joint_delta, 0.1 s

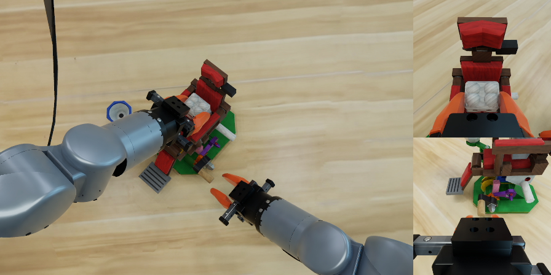R joints 64 106 -35 -30 -14 13, 253 -33 89, 54 54 -64, 70 -71 -1, 28. L joints -48 107 -72 7 2 -2, 371 5 180, 51 -53 -68, -71 -70 1, 40. Camera 138 1 756, 30 -2 -95, -8 -100 0

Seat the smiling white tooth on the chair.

R500500500500500500501 L500502506492500498484
